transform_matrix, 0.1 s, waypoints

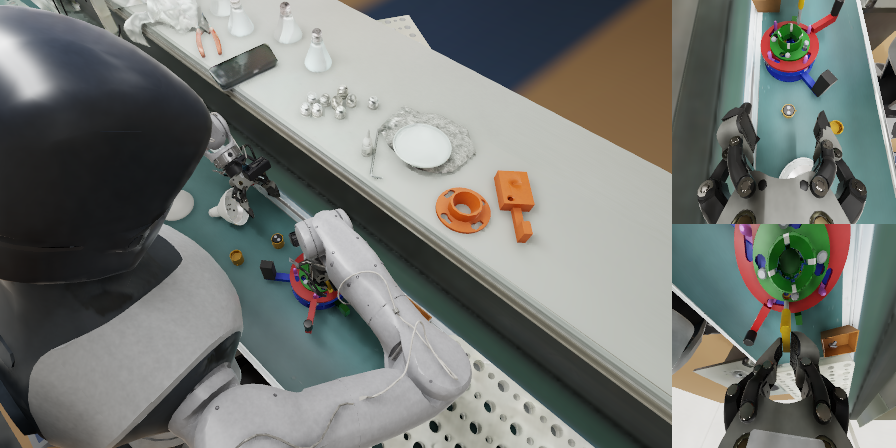R 329 -63 158, 0 -1 -100, 93 -37 0, 10. L 378 223 162, -2 -82 -58, -100 1 1, 79. Camera 64 -334 1065, 38 35 -85, 68 -74 0
right matrix: 0.366 0.931 -0.005 0.329 0.931 -0.366 -0.006 -0.063 -0.008 -0.002 -1.000 0.158; gripper: 0.010
left matrix: -0.003 -1.000 -0.015 0.378 -0.577 0.014 -0.817 0.223 0.817 0.006 -0.577 0.162; gripper: 0.079

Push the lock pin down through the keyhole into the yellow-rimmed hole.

right matrix: 0.362 0.932 -0.003 0.329 0.932 -0.362 0.009 -0.057 0.008 -0.006 -1.000 0.157; gripper: 0.000
left matrix: 0.006 -1.000 -0.006 0.378 -0.584 0.002 -0.812 0.223 0.812 0.008 -0.584 0.161
